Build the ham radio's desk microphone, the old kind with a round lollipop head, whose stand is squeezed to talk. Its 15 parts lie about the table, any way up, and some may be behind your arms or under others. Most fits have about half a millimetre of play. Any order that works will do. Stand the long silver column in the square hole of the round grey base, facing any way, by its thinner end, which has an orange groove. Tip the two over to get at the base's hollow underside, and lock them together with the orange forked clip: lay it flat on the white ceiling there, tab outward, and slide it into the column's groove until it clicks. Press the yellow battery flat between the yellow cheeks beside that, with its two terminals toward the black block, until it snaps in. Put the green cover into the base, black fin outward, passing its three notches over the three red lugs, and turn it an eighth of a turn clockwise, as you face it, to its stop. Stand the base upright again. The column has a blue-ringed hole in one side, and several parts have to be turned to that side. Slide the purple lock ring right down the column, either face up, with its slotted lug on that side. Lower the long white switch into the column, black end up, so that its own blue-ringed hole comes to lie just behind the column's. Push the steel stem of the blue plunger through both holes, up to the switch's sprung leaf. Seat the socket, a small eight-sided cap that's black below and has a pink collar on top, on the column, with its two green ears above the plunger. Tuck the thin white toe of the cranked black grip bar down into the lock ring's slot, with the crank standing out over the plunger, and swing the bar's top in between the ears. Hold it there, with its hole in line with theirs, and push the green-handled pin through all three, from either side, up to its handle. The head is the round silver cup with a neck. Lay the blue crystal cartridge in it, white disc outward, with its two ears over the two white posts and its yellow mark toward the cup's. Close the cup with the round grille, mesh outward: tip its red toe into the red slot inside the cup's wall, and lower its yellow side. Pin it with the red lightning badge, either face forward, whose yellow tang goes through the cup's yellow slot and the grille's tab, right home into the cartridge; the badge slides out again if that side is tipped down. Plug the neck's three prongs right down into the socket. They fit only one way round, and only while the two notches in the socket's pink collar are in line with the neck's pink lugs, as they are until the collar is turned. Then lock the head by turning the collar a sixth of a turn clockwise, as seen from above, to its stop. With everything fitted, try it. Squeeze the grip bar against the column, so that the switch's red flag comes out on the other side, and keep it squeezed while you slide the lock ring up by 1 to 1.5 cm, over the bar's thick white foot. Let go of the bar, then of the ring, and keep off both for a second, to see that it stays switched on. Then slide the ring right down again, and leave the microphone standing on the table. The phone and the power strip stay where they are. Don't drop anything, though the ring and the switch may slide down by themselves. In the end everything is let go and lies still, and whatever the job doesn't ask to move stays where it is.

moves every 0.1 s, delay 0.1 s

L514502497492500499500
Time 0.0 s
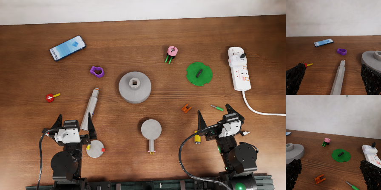C569 R559685310478510597598498522094 L443686304491514599600505508094

L528504494484501498500
L532499491482498498500
L523490492485491498500
L519490493485487497463
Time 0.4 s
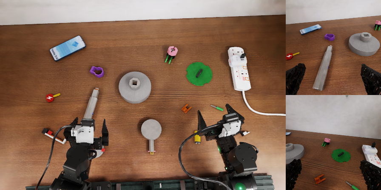C569 R559685310478510597598498522094 L456695301502539592600508495094

L519490495485486495463
L524489496487487493475
L530490497487488491492
L535492497486490490500
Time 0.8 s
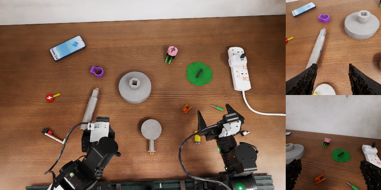C569 R559685310478510597598498522094 L465699296495563578599512497053

L539494497485491489500
L542496496483493488500
L546498494482494488500
L549501492480495489500
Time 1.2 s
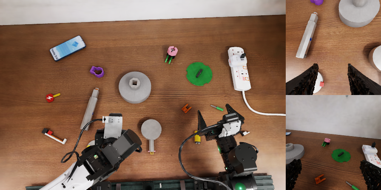C569 R559685310478510597598498522094 L476702293490581558599512501051

L550503490479496489500
L550503489478497489500
L550504488477498490500
L551504488476498491500
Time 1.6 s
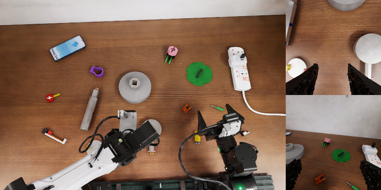C569 R559685310478510597598498522094 L487705290491592539600509502051

L550505487477499491500
L539501490484499492500
L535500490485499493500
L532499492486499494500
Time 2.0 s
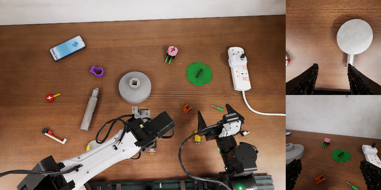C569 R559685310478510597598498522094 L498708287495598517600505502051

L533500493487500494500
L528499494489500494500
L522501496493500495500
L517502498496500496500
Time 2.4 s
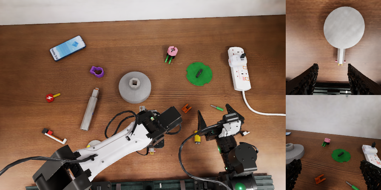C569 R559685310478510597598498522094 L504710285497600504600503502051

L513504499498499496500
L512504500499499497500
L511505501499499497500
L509507500
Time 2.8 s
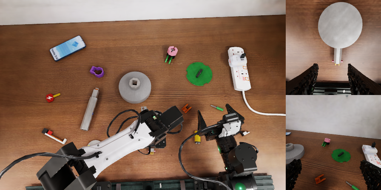C569 R559685310478510597598498522094 L506711285498600501600502502051

L508506499
L506504499
L504503498
L504503498
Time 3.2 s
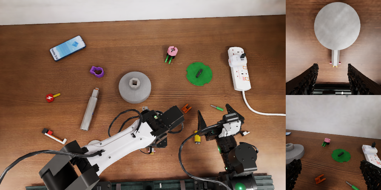C569 R559685310478510597598498522094 L507713285499600501600501503051

L504503498
L504503498
L503503498
L502502498
L501501498
L501501499
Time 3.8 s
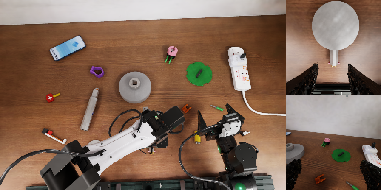C569 R559685310478510597598498522094 L508713285500600500600500503051

hold
hold
hold
hold
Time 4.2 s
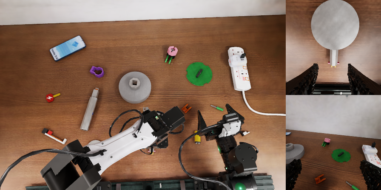C569 R559685310478510597598498522094 L508713285500600500600500503051

L501509500
L501517501
L499515500
L498514499
L501512501
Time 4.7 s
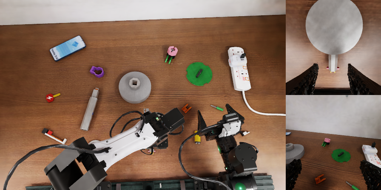C569 R559685310478510597598498522094 L509718285500600500600500503051

L500512501
L498511500
L499509500
L499509501
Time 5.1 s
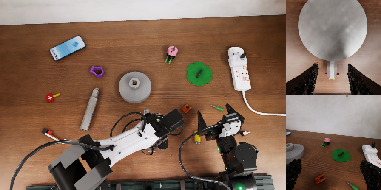C569 R559685310478510597598498522094 L509722285500600500600500503051

L499507501
L499507500
L499507501
L499506501
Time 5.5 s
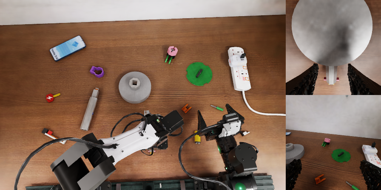C569 R559685310478510597598498522094 L509724285500600500600500503051

L498504500
hold
hold
hold
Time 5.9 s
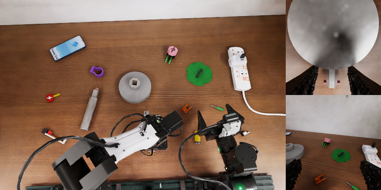C569 R559685310478510597598498522094 L509726285500600500600500503051

hold
L500500501501501499460
L500499501500501499460
L499499501500501500478
L499498501500500500490
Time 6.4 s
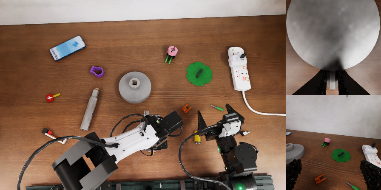C569 R559685310478510597598498522094 L509726285500600500600500503018

L500498501500500500490
L500498501500500500490
L501498501
L501498501
L501498501
L501498501
L501498501
L501498501
L501499501
L501499501
L501499501
L501499501
L502499501
L502499501
L502499501
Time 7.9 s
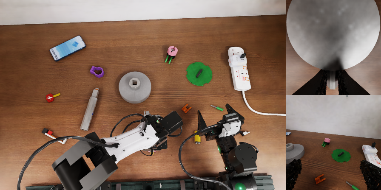C569 R559685310478510597598498522094 L509726285500600500600500502018

L502484505503501496490
L502470508505501492490
L503470508506502492490
L504473512509504487490
L501481511510507485490
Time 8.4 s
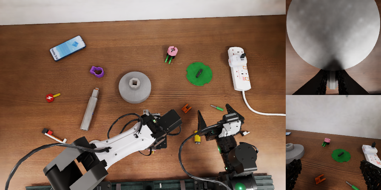C569 R559685310478510597598498522094 L509720285505600503600495500018

R493496502498493502500 L497485509511510484490
R485492503496487504500 L494486506511512484490
R477492504494480506500 L495487506511513484490
R470486502496475508500 L496487506511513484490
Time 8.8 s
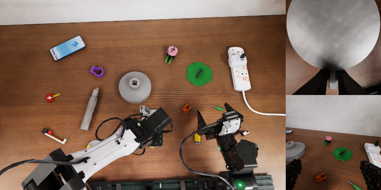C569 R558686311474514595596500527094 L510715290524596514597477491018

R467484501496473509500 L497487505511514484490
R465486499495472510500 L497487504511514483490
R465485499495472510500 L498487503511514483490
R466485499495473510500 L498487503511515483490
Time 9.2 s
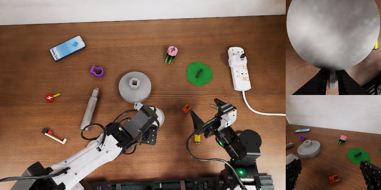C569 R549685313449518584586511550094 L509710294545586524588460475018

R466485498495472510500 L500486502511515482490
R466485497495472510500 L500486501512516482490
R468485497495473509500 L501485500512516481490
R470484497495473509500 L501484499512517481490
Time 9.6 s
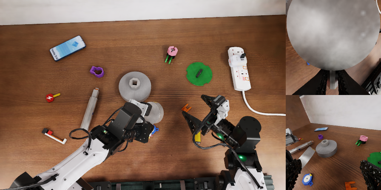C569 R541684313430518569572521566094 L508707298561574528578451462018

R471483498495474509500 L502487498510517482490
R470483497495473510500 L502490496509517482490
R470484497496474510500 L503488496510517481490
R471485497495474510500 L502490494510518481490
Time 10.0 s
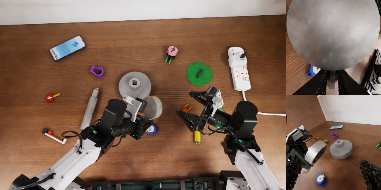C569 R533683314415517550552532579094 L508702302576557530563444447018

R472485496494474509500 L502490493509518481490
R473486497494474509500 L502489492509518481490
R474485497495474509500 L502488491509518480490
R475487496494474509500 L501488490509518481490
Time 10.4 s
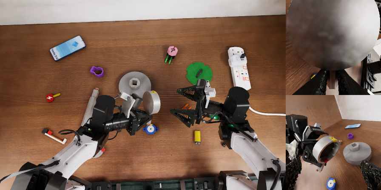C569 R525681315404511527529541586094 L508696306589537527544442431018

R483489495495481507500 L500495486504515487490
R485490495494483506500 L500496485502514488490
R486491496494484505500 L500494488504512488490
R485492498494484505500 L498496490502511489490
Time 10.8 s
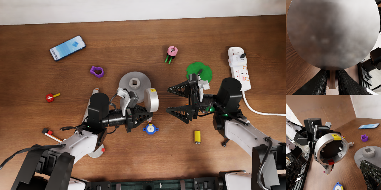C569 R519678315401505509510545589094 L508692307596520519527446420018

R489494497494487504500 L498501488498509492490
R493496497492491502500 L498500489498509492490
R496498497493494501500 L498498491500509492490
R497496499497496501500 L497498492499509492490
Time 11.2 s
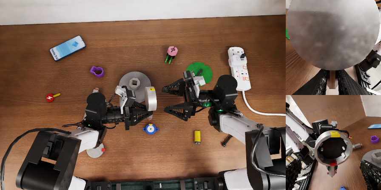C569 R517677315400501499500548588094 L508690308599508513516450415018

R497498500498496500500 L497497493499509492490
R497499500497497500500 L497499493497507494490
R498498500 L498502494494505497490
R499498500 L499501495495503499490
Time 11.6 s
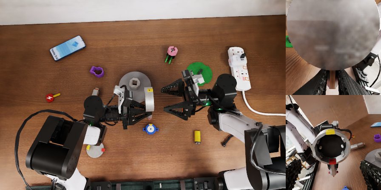C569 R516677314400501496497551586094 L508688307600500507507452412018

L499500497497502499490
L498499498
L499500498
L499500499
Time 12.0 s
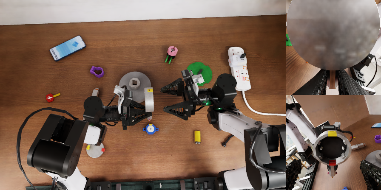C569 R516677314400501495496551586094 L508688307600499506505450414018

L499500499
hold
hold
hold
